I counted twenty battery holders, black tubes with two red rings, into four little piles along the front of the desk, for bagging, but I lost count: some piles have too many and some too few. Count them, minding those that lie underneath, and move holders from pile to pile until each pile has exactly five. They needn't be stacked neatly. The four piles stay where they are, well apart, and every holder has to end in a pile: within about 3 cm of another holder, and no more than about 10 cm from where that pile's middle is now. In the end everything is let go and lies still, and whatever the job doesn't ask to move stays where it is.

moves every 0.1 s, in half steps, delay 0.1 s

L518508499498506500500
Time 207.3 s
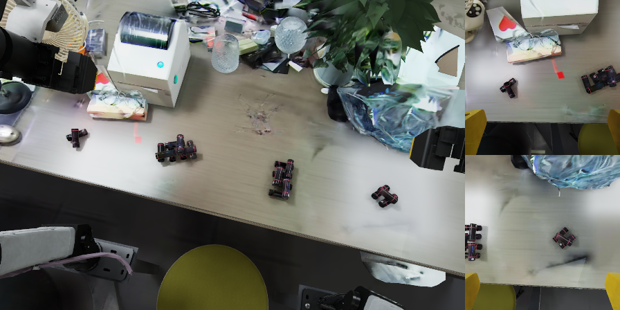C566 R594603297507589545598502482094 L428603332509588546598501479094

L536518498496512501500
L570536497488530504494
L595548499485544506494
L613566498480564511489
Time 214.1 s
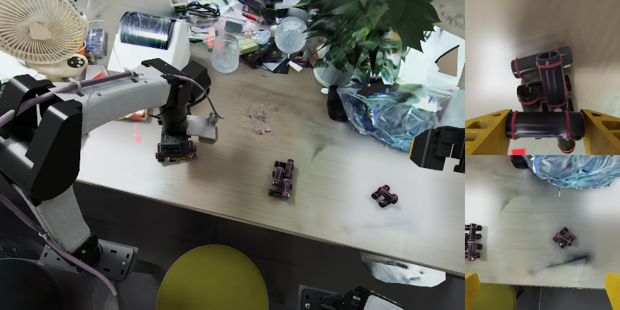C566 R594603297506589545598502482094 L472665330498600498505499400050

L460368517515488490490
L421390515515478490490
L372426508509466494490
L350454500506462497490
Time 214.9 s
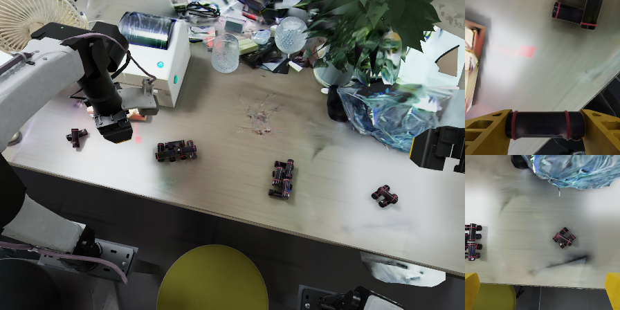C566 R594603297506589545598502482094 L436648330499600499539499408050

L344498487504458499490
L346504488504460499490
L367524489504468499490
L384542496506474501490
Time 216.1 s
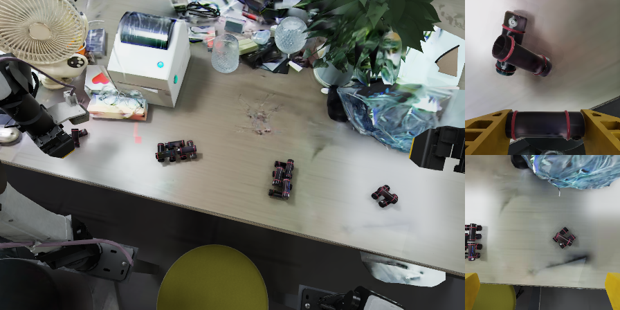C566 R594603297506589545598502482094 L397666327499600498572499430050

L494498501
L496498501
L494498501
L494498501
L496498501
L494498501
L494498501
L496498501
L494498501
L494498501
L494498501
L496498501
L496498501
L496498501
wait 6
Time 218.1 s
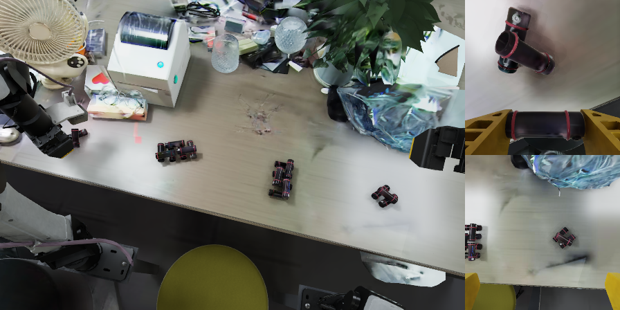C566 R594603297506589545598502482094 L396666327499600498572499431050

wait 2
L495506505
L487516508
L485530508
L489542506
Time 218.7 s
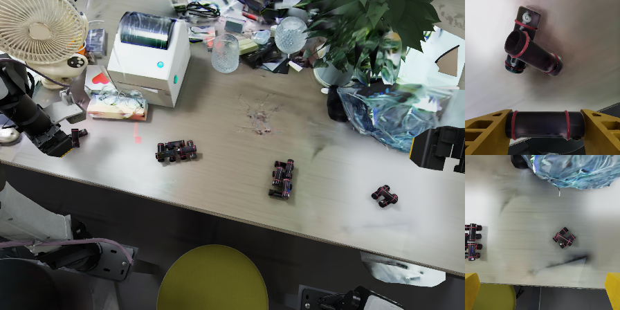C566 R594603297506589545598502482094 L394667328499600500574501433050

L494546501
L499546496495504497490
L501540494496504499490
L503536495498506498490
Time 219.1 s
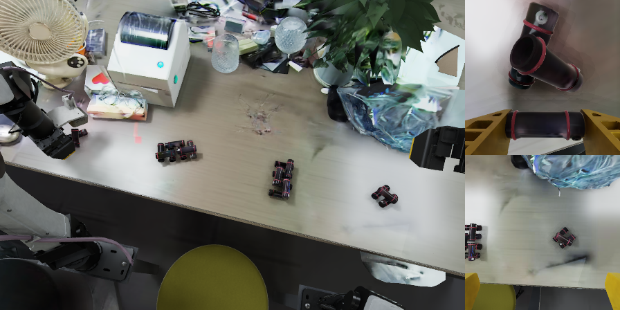C566 R594603297506589545598502482094 L393674329499600500575500433050

L503528495498506498490
L503522495496504499490
L503512495496504499518
L501510496498504498518
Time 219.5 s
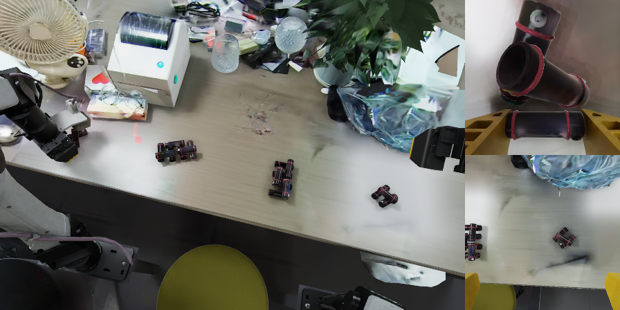C566 R594603297506589545598502482094 L393678329500600500574500433055

L501510496498504498512
L501510496
L501510496
L501510496
R484506501 L494468513505504503500
R468514501 L485428531513504506500
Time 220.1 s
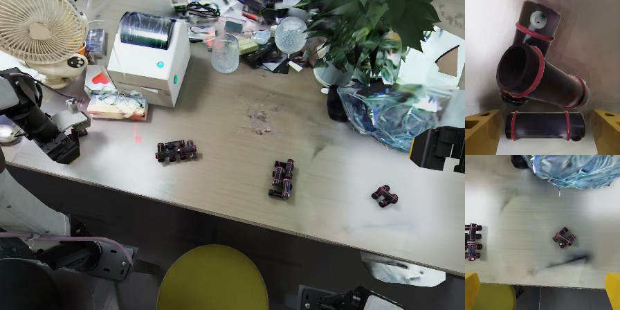C566 R594603297506589544598502483094 L393678329500600500574500433067

R439528502502500500489 L491384532517508505500
R421530499506504497489 L495350529521512507500
R398542496506508497479 L539350516520522501491
R390554497506512497484 L579368510521530495491
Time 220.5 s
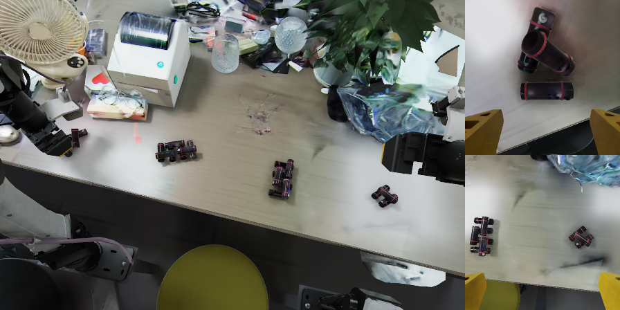C566 R581610298503590544599502489080 L393663329500600502573501432065

R392568497504516497474 L628410500518540487485
R398574498504520497481 L658440497517546481489
R407582501506522497479 L674472488512548476485
R413586502510522498488 L680496473506546473489
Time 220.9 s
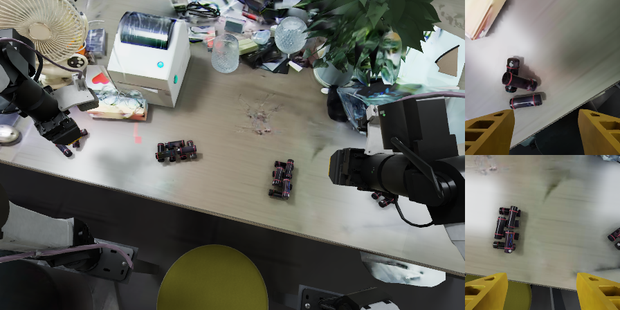C566 R557625298502590544600501493044 L416650329509599510554503416043

R428600504508522497494 L678504471504542473495
R436610504506520497500 L674502476508540472500
R458612503503518495500 L659502480508532474500
R476608500503516495500 L642506479505526479500
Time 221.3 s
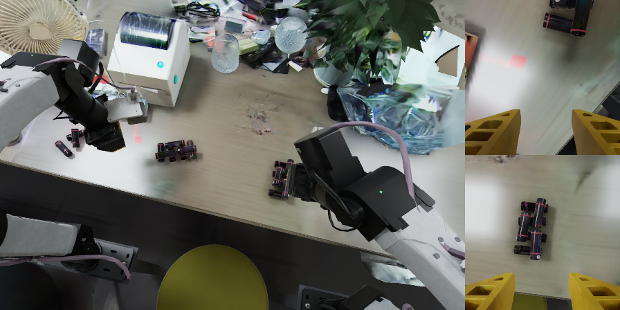C566 R544641298504589546599501490039 L441652326521597508534500406039

R494590501505512495500 L604524481503518483500
R504578499505510495500 L574542484500512486500
R508556501503506495500 L538550484495508493500
R508542501501504496500 L522546484493506497500
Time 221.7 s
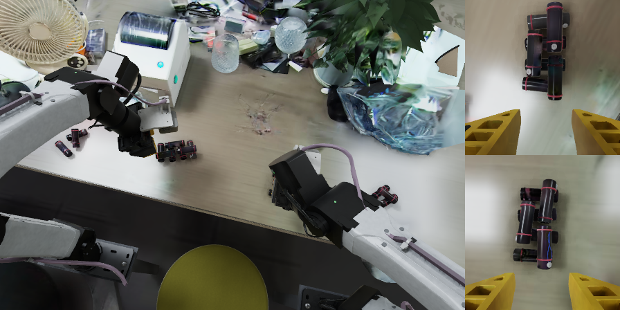C566 R541657298506588546599501486039 L457657325531595509524502403039

R507522503 L512528488496504499500
R505508503 L511512490
R505502503 L511504492
R505500505504504497500 L511502492
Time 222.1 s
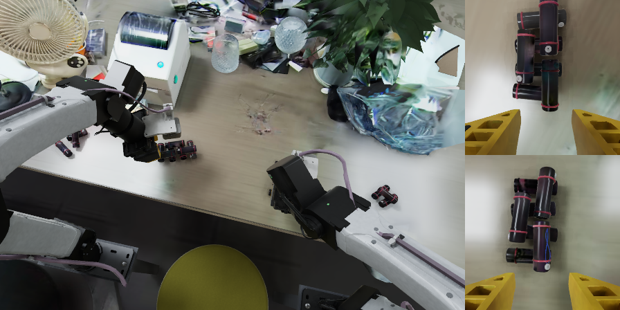C566 R541661297507589546599500485039 L458661325531595508524500403039

R505500505504504497500 L509502492
R505500505504504497500 L509502492
R505500505 L509502492
R505500505 L509502492
R505500503 L509502492
L509502492
L509502492
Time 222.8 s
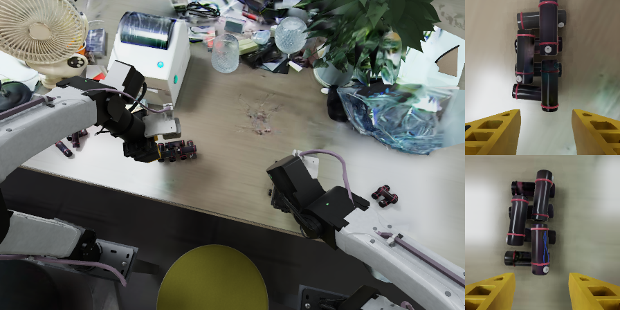C566 R542661298508588547599499484039 L458661324531595507523500403039

L507500495
L506500497
hold
hold
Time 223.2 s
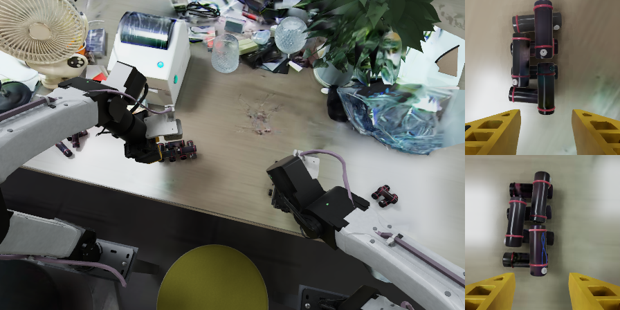C566 R542661298509588547599499484039 L459662324532595507522499402039

hold
R497512505500498500500 L500512500
R495524509500496500500 L500524500
R497538505 L498536498
R500544502 L497542496
R502544500 L497540496
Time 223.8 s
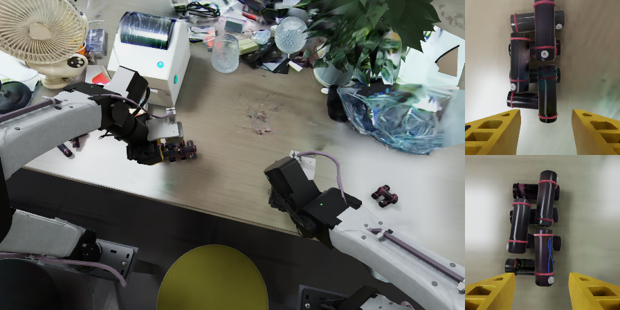C566 R541665300508587548599500484039 L459666324532594507522500402039

R504540497 L497538496
R503530495 L497528496
R504522497 L497520496
R502510500 L498510498
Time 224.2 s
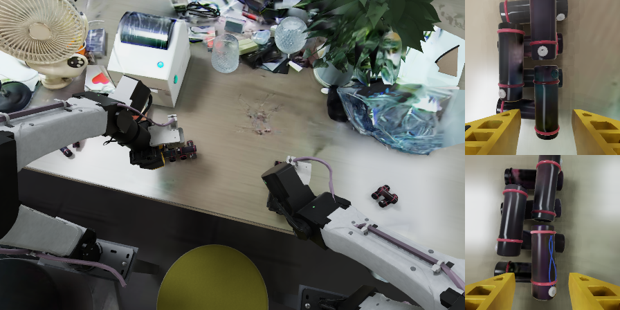C566 R541672299508587548599499484039 L459672324532595507522499402039

R500506500 L498504500
hold
hold
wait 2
R500500500500496500469 L498502500500500500469
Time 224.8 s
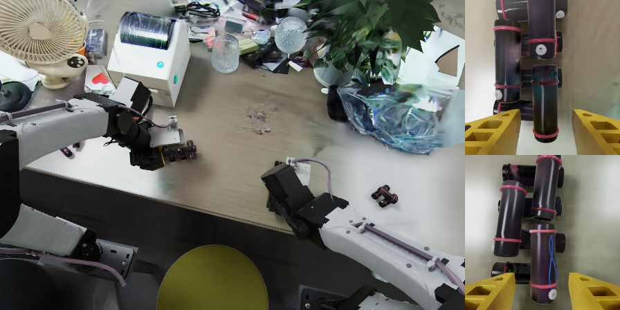C566 R541673299508588548599499484039 L459672324532595506522499402039

R500500500500496500469 L498500500500500500469
R500500498500498500486 L498500500500500500487
R500500498498498502491 L498500500500500500490
R500500498498500502491 L498500500500500500490
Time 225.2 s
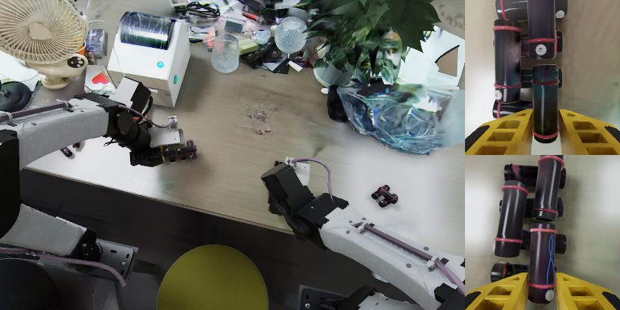C566 R541673299508587548599499486018 L459672324532595506522499402018

R500500498498500502491 L498500500500500500490
R490460512507500507490 L505458517510500496490
R478418528514500512490 L512416535517500493490
R480386528514502512490 L508378535519490493490
R480364529516504514490 L504352536521480493490
R512374514514516512490 L468370527515450494490
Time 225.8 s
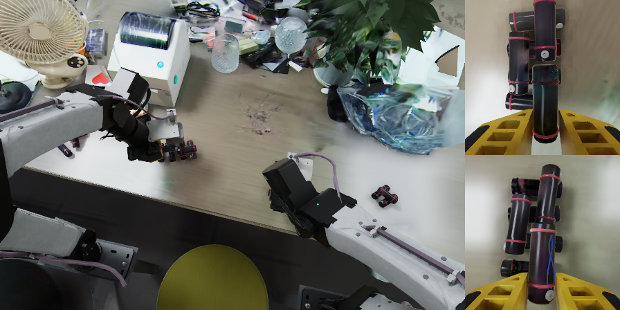C566 R541662300508587548599499486018 L460660325533594509524501403018

R543388503512528510490 L433396527509424494490
R588416494509548509490 L407434525504404497490
R620436491509562507490 L399458524502398500490
R639460484507574503490 L400478518498394502490
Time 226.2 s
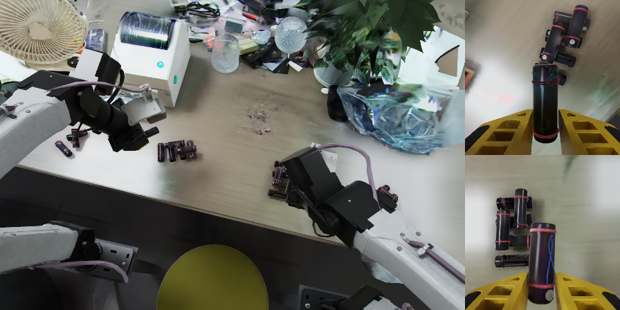C566 R550652297514588546596499471018 L450650327530593521555501417018

R642478479506578501490 L396498507492392503490
R644492473504582501490 L397508504492390503490
R647502466502582500490 L396508507494388503490
R644508463502578500490 L394506511499388504490
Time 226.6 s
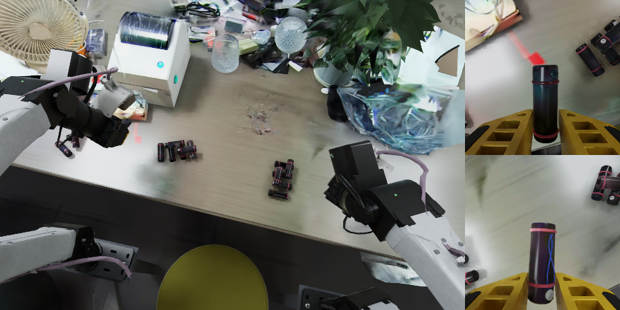C566 R574650293532588535576499435018 L436651328516594528589498455018

R638510464504572497490 L392504511501388506490
R619520469504560497490 L390516512503388506490
R601530476502550498490 L388528510503388506490
R566546479498536498490 L410552504499400506490
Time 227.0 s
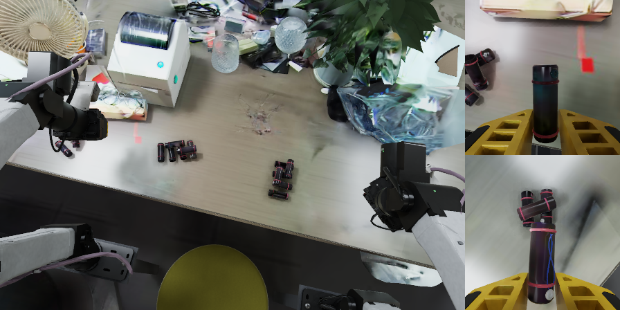C566 R596653289543588522545500411018 L422653330500595533600497508018

R538554484498528498490 L435566498497414507490
R518548487500518498490 L459560495497438507490
R513536490500514498490 L468546491499456506490
R509516491500510498490 L477522494501472508490
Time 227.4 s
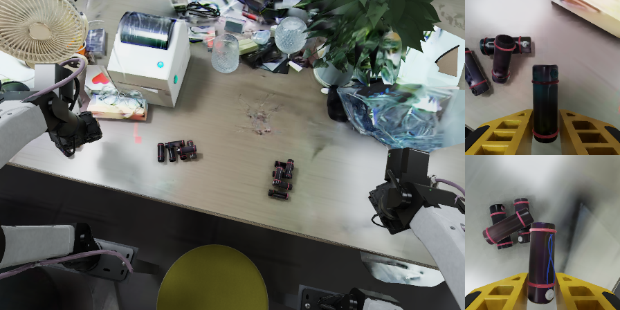C566 R602662287545588515534499406018 L414664331488595528590498544018

R509504492500510498490 L481506497501482508490
R509498494502508498490 L482498499501488508490
R510498496502508498490 L484496501501492508490
R510498496502506498490 L484496501501492508490
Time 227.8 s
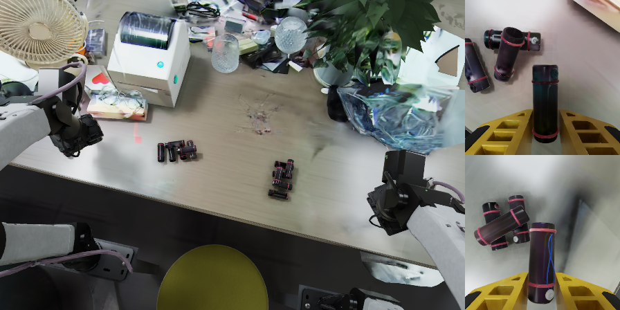C566 R602664287545588514532499405018 L413666331487595527586498550018

R508498497502506498490 L484496501501494508490
R507496495502506498490 L484496501501494508490
R507496495502506498490 L486496500501494508490
R507496495502506498490 L486496500501494508490
R507496495502506498490 L486496500501494508490
R507496495502506498490 L484496501501494508490
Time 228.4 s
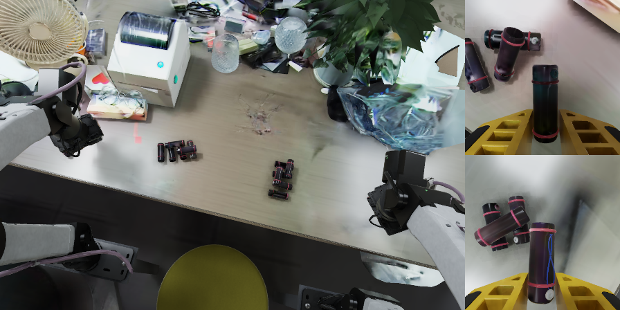C566 R602664287545588514532499405017 L413666331487595527586498551018

R508496497 L484496501502494510490
R506496497 L488496500499496508490
R504498497 L488498498499496506490
L490498500501496506490
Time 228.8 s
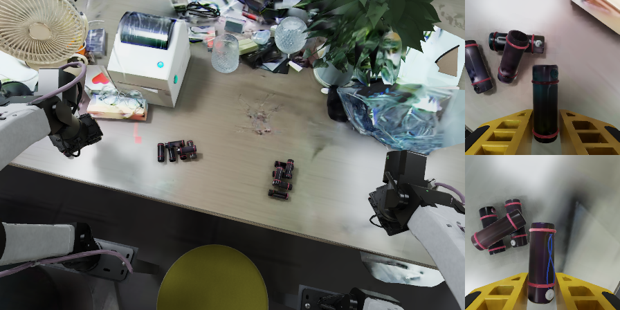C566 R603664286546588513530499405017 L412666331485595527586499552018

L490496500501496506490
L489496498501496506490
R502496502 L490496500501496504490
L490496500
L492496499
L492496499
L492496499
L492496499
L492496499
L492496499
R504512501 L491510497
R508528501 L491524495
R506548497 L491540493
R502564489492498501490 L493550493
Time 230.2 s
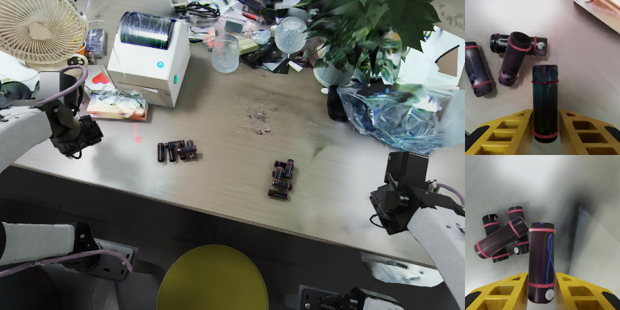C566 R604665288547586516528503404017 L412668331483594529585499552018

R498568488488496502490 L495552493
R496564486488496502490 L497548492
R496548488490496502490 L497536494
R496536488492496501490 L497526494
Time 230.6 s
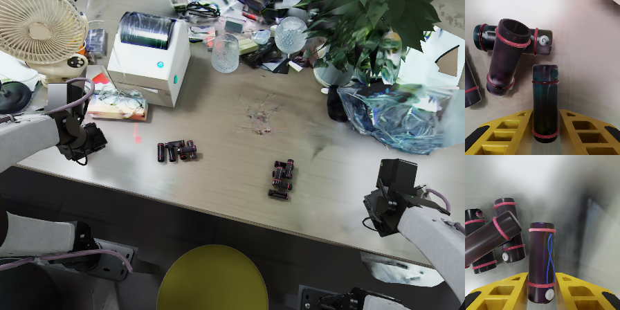C566 R605674287547587515528502404017 L411676330483594529585499553018

R496524490492496501517 L495514497496500503517
R496518490492496501517 L497510494496500503517
R497514492492496501513 L497508494496500503511
R497514492494496501500 L497504496
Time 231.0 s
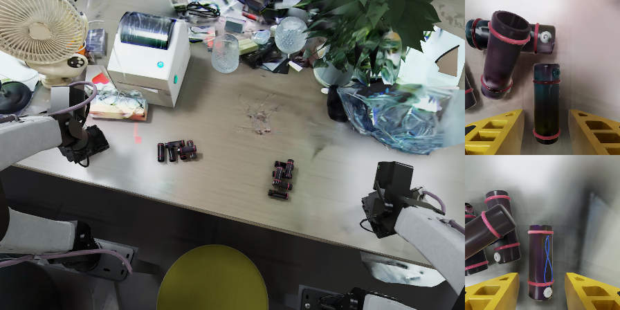C566 R605676287547587515528502404033 L411678330483594528585500553033

R497514492494496501500 L497504496
R497514492492496501500 L497504496
R502474512502496500500 L497462517506500501500
R507434531510496498500 L496418535516500501500
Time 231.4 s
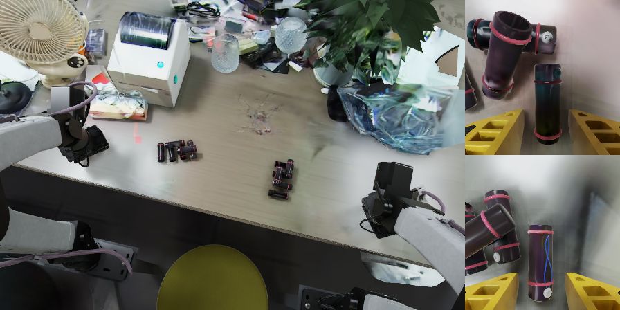C566 R604676287547587515528501404034 L411678330482594528585500553033

R505396534514492496500 L498374537517514503500
R503372534515490495500 L502342540521526503500
R469378523508476499509 L528354526512556502513
R437384524504464499509 L553378516504582499513
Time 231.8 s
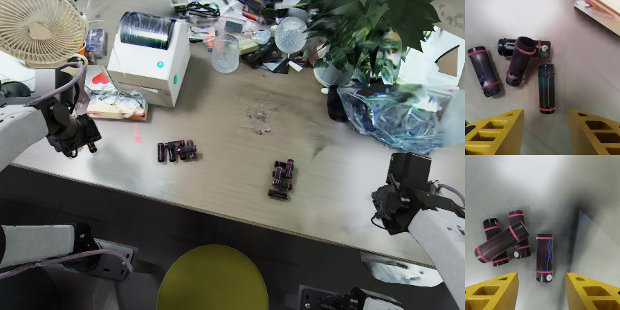C566 R605662287548586517529503404036 L411662331483594529588501548036

R396414533502448502515 L581416509498602498515
R368440537500438502511 L599440508496612499510
R353474534496432503518 L610462505496616499514
R349492532494432501513 L610474505493616497510
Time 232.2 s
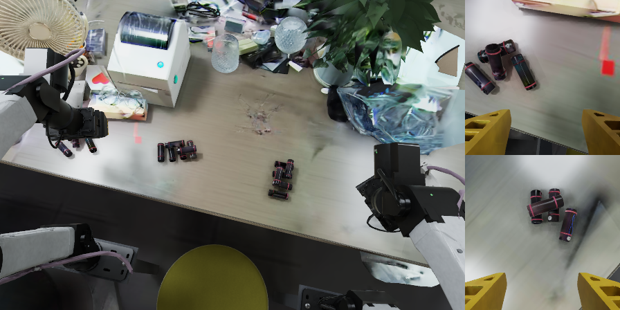C566 R588650290542586528555501417055 L420652329496596528600503505057

R349498532496432501513 L608486503492616499512
R347502533496432501508 L608494501492616499508
R350506534498434500500 L608494503496616499500
R346508537498436502500 L610492505498614498500
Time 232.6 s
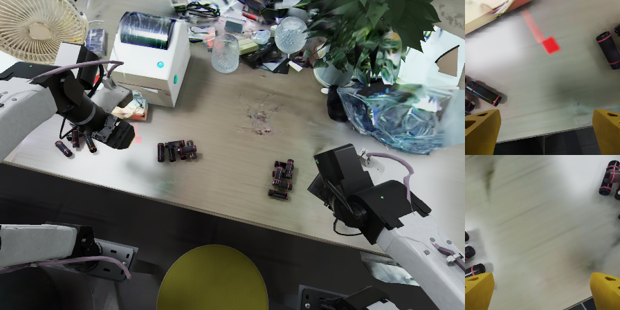C566 R564651294529587540583499444071 L436652328508598517587501450071

R359518533498444502500 L614498504500614498500
R373528527496450501500 L618506503500612498500
R409544517496460501500 L595528501500598498500
R437554510496466501500 L571544501499586496500
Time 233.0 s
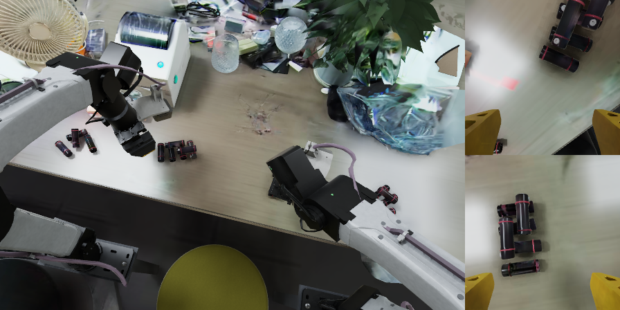C566 R543655300516586547595500468071 L451655328513599507547500412071

R465554499494476499500 L543544503501560496500
R485562484487480494500 L528540498499542494500
R489544484489486496500 L519524491497526494500
R490528485491488497500 L516512489497518494500
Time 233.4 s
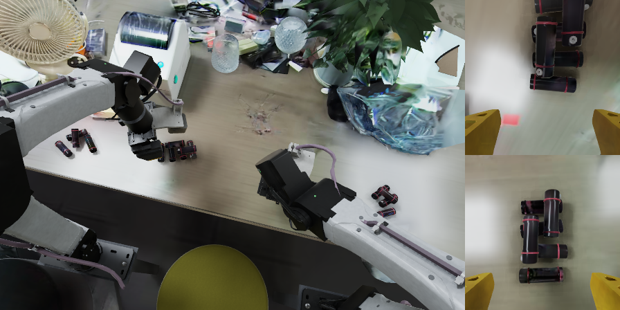C566 R539661302511586550597501476071 L456662329513599504521501402071

R488520488492490499500 L517504491497512494500
R488518488492490499500 L517502493497510494500
R488518488492492499500 L519500493497508492500
R488518488492492499500 L517500493497508492500
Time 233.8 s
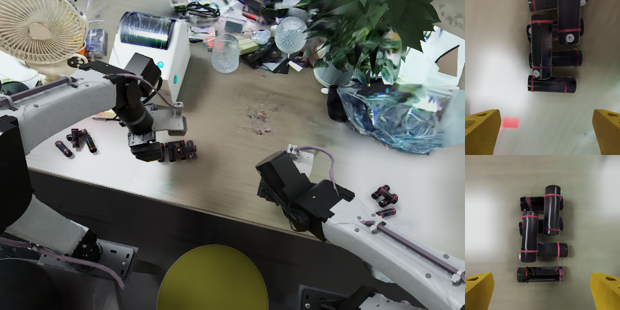C566 R539662302511586550597500478071 L456663329513599503518501402071

R488518490494492499500 L517500493497508492500
R488518490494492499500 L517500493497506494500
R490518487492492499500 L517500493497506494500
R490518487491492497500 L517500493497506494500
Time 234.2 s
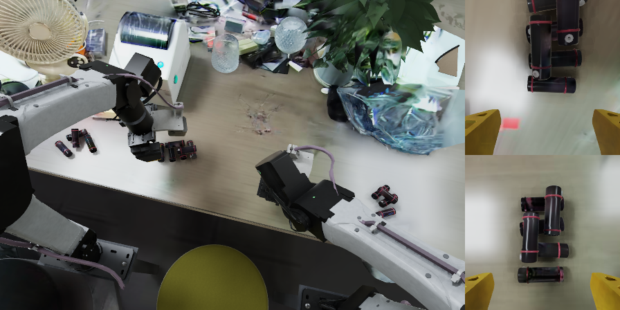C566 R539662302511586550597501478071 L456663329513599503518501402071

R490518487492492499500 L517500493497506494500
R490518487492492499500 L517500493497506494500
R490518487491492497500 L517500493497506494500
R490518487491492497500 L515500494497504494500
R490518487491492497500 L510500496497504494500
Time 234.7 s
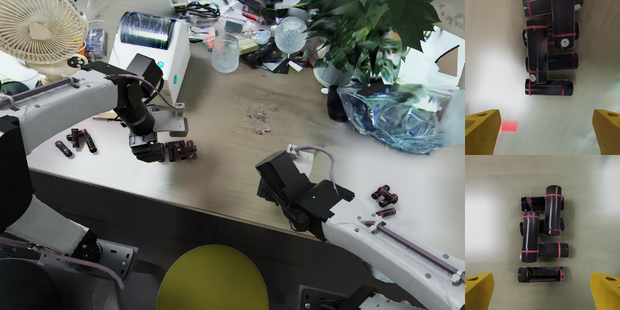C566 R539662302511586550597501478071 L457663328514599502516500401071

R490516489492492499500 L506500499
R490516489492492499500
R490514489494492499500
R492512491496494499500
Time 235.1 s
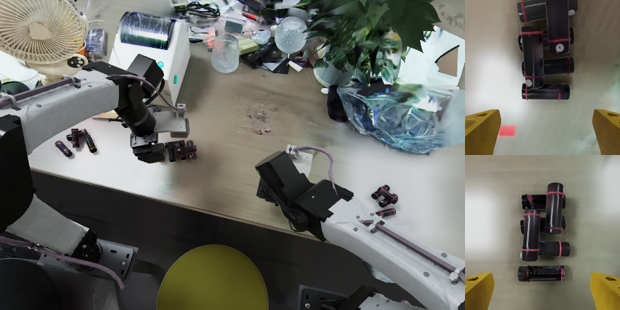C566 R538662302510587549598500479071 L458664328516599501515499401071

R492512491496494499500
R494512491494494499500
R494512491496494499500
R492512491496494499500
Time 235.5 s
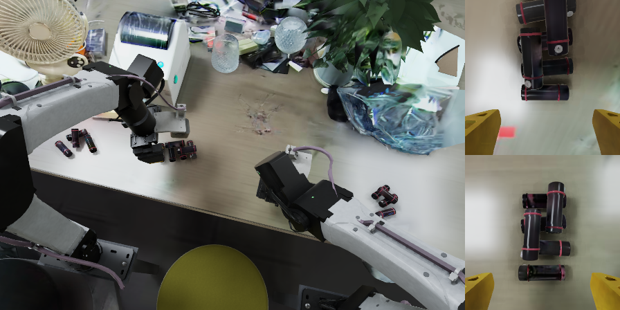C566 R538662301510587549598500479071 L459664328516599501514498401071

R492512491496496499500
R493510493496496499500
R495510493496496499500
R495510495496496499500
R495524493 L498512502
R495538493 L496528503502502500500
R494554491496496499500 L496546499
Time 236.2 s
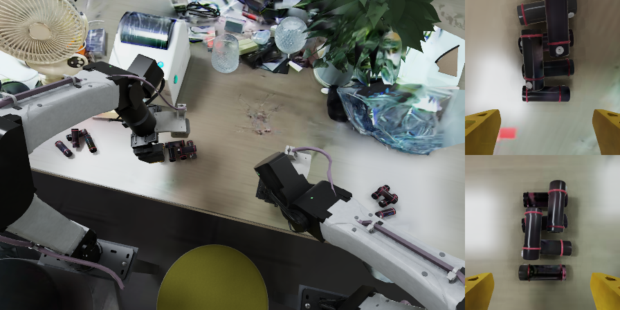C566 R538663302510587549598500479071 L459664329517599502514500401071

R496562488493496497500 L492560487
R498562488493496497500 L490560485494502503500
R498558488493496497500 L492556485494500503500
R498546488496496499500 L492542487
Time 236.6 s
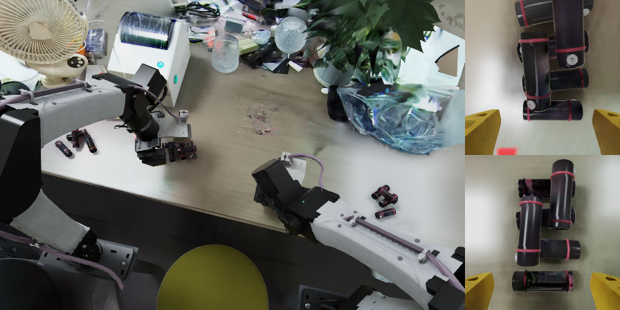C566 R538672302510587549598500479071 L459672329517598503513501401071

R496534488496496499500 L492532487
R496522490496496499500 L492520489
R495514493 L492512491
R495512493 L492510491
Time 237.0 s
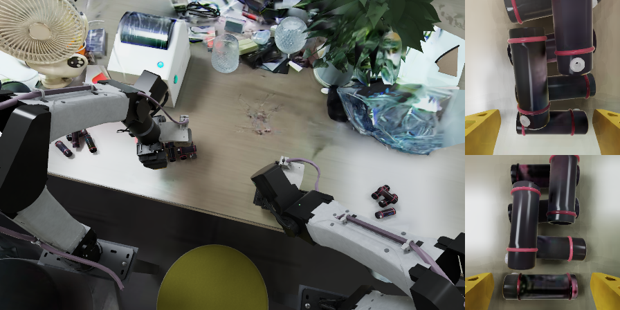C566 R538675301510587548598500479071 L459676329517599502513500401071

R495512493 L492510491
R495512493 L492510491
R495512493 L492508491
R495510493 L492508491
R495510493 L495506493
R497508492 L495506493
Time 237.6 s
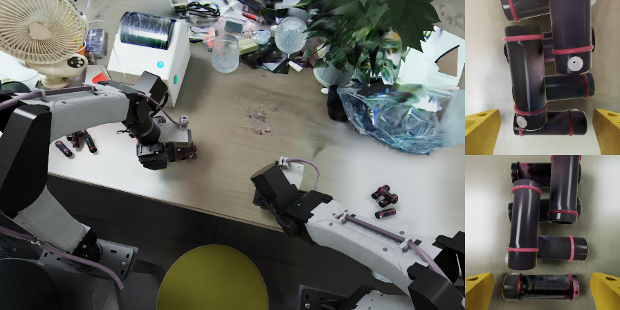C566 R538676301510587548598500480071 L459676329517599502513500401071

R497508492 L495506493
R497508492 L495506495
R495508495 L495506495
R495506495 L495506495
R495506495 L495504495
R495506495 L495506495
R495506495 L495506495
R495506495 L495506495
R497506494 L495504495
R497504496 L495504495
L495504497
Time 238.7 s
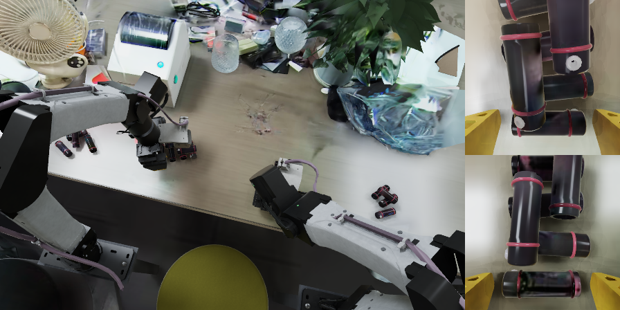C566 R538677300510587548598499480072 L459677328516599502513499401071

L495504497
L495504497
L495504497
L495504497
L495504497
L497502496
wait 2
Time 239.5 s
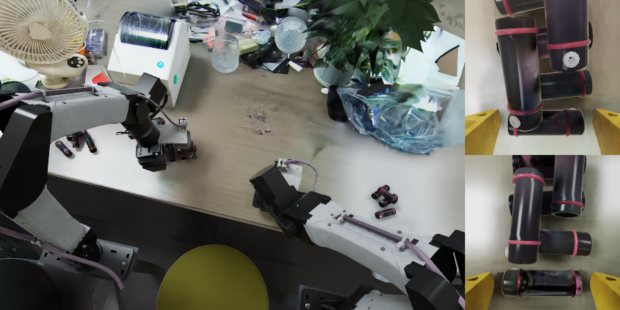C566 R537677300510588547598499481072 L458677328516599501513499401071

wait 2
R500500500500500500467 L500500500500500500468
R500500500500500500467 L500500500500500500468
R500500500500500500484 L500500500500500500485
R500500500500500500490 L500500500500500500489
